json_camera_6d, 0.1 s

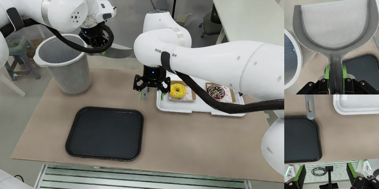R 38 18 787, -3 82 57, 99 9 -6, 87. L -176 -185 783, 3 42 91, 93 31 -17, 27. Camera 823, 0 -62 -79
{"right": {"position": [0.038, 0.018, 0.787], "rotation": [0.102, -0.569, 0.816, 0.994, 0.086, -0.064], "gripper": 0.087}, "left": {"position": [-0.176, -0.185, 0.783], "rotation": [0.354, -0.855, 0.380, 0.935, 0.311, -0.170], "gripper": 0.027}}

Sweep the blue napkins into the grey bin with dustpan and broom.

{"right": {"position": [0.038, 0.017, 0.787], "rotation": [0.102, -0.569, 0.816, 0.994, 0.085, -0.065], "gripper": 0.088}, "left": {"position": [-0.170, -0.166, 0.810], "rotation": [0.325, -0.878, 0.351, 0.945, 0.287, -0.159], "gripper": 0.000}}
